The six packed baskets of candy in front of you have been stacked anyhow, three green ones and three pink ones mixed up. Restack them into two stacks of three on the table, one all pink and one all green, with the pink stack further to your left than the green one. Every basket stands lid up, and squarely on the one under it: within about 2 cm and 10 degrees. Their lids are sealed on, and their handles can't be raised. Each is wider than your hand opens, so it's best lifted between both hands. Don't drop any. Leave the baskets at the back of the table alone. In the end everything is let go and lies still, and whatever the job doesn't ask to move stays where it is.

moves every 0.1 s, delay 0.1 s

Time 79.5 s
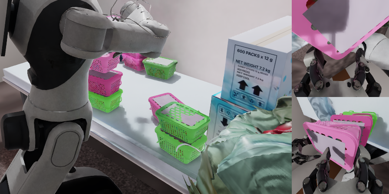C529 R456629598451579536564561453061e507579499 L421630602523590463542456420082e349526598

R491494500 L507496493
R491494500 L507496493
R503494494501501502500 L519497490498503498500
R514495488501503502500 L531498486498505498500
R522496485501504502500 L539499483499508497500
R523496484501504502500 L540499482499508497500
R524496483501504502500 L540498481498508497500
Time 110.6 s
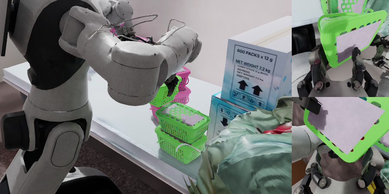C529 R508622491467578553588546487111e496560388 L499622519535583456562444445064e437567617

R526484494 L539479487499501497500
R516488498502500500500 L529483490499501497500e518477489
R518492498 L530486491498500497500e518474488
R523494496 L535489489
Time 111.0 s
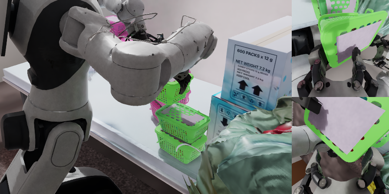C529 R519618487468578553588546485111e497561389 L510619515534583455561444444064e446560612

R529493495502500501500 L542488488
R518494499 L530490491e516481485
R513508500 L525502493499500497500e513483486
R513520500 L525515493
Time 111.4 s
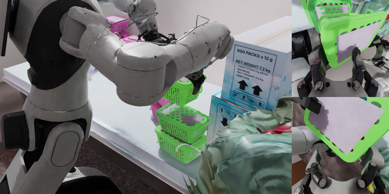C529 R530617484469578554588546484111e499562390 L521618512535582455561444444064e453554606

R515527499 L527521491
R507516501 L518510493
R498520503 L509514495e506499492
R496529505 L507523496e505504493
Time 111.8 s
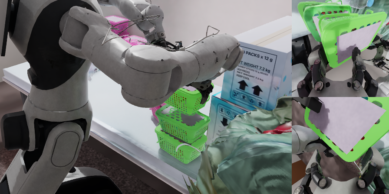C529 R536625482469578554588546484111e502564392 L528627511535582455560444443064e457555601

R493523504501499502500 L505517497499501499500
R492516504 L504510496
R494515505 L505510495
R494513503 L502508496
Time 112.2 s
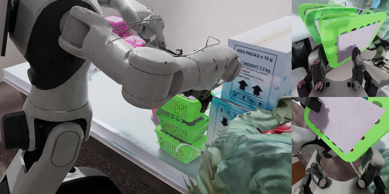C529 R536633482469578555587546484111e503566393 L529634511535582455560444443064e458557599

R496507503e501508502 L501502498
R501503499e501507502 L497498503
R503502495 L492498508
R507502491 L489498510
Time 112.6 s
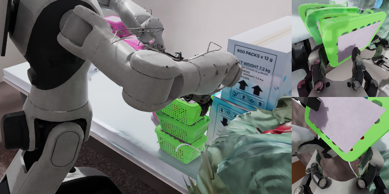C529 R537637481468577555587547486110e503568394 L528637512536581454559442444062e458559600

R510501490 L488500512
R507490493 L492489508
R503480497 L496479503
R503470500 L500468500
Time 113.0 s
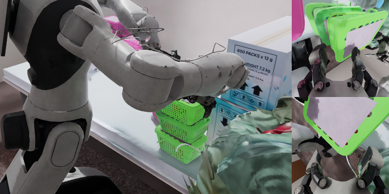C529 R539637478467577555587548486109e503568394 L524637515536582454560443444062e454557604

R502466500 L500464500
R502478501 L501476500
R501492500 L501491499
hold
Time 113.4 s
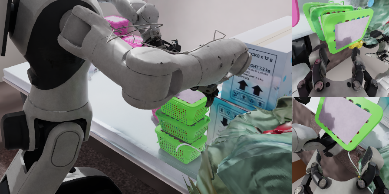C529 R540626478467577555587547486109e502565393 L524625515536581454559442444062e453552606

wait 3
R500492497 L495492501
R501485494 L491484502
R503475490 L488474504
R504469488 L485468505
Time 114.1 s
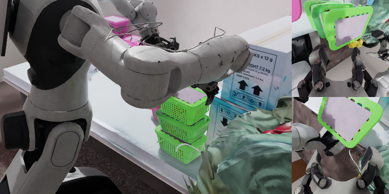C529 R539621476467577555587548486109e501564392 L521621516535581454560442444062e451550607

R505470489 L487469505e488474507
R504475490 L489474504e490473504
R503487494 L495486503
R502496498 L499496502
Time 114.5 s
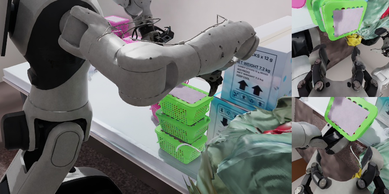C529 R540611472467577555587547486109e499562390 L517611518536581454559442444062e447542610

R501500500
hold
hold
hold
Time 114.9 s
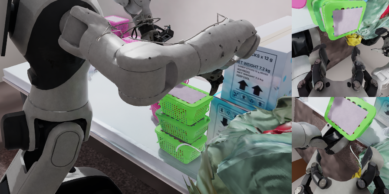C529 R541611472467577555587547486109e499562390 L516610518536581454559442444062e447541611

hold
hold
hold
hold
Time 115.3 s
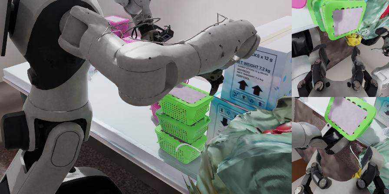C529 R541611472467577555587547486109e499562390 L516610518536581454559442444062e446541611

hold
hold
hold
hold
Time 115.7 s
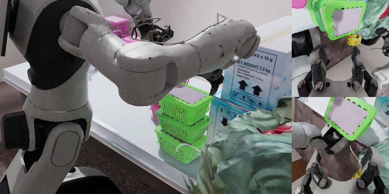C529 R541611472467577555587547486109e499562390 L516610518536581454559442444062e446541611

done
